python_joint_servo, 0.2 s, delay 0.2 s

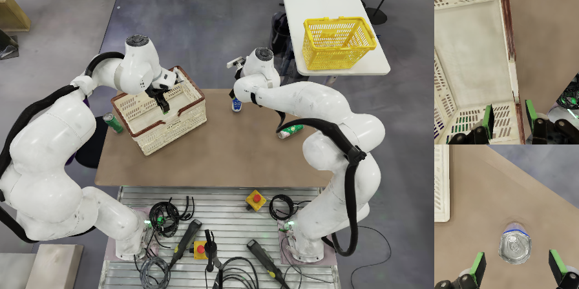R joints 21 14 5 -110 5 141 -15, 613 -105 144, 23 19 -95, 64 -77 0, 88. L joints -30 -17 8 -121 3 104 33, 436 241 267, -1 0 -100, -82 -57 1, 49. Camera -150 -16 1088, 45 2 -90, 1 -100 -2
right.servo_j([0.360, 0.238, 0.082, -1.913, 0.091, 2.460, -0.267])
right.gripper.move(0.088)
left.servo_j([-0.523, -0.302, 0.132, -2.114, 0.055, 1.817, 0.569])
left.gripper.move(0.049)

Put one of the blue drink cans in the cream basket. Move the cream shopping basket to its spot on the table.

right.servo_j([0.363, 0.298, 0.084, -1.920, 0.090, 2.534, -0.270])
left.servo_j([-0.537, -0.268, 0.111, -2.234, 0.048, 1.974, 0.528])
left.gripper.move(0.050)
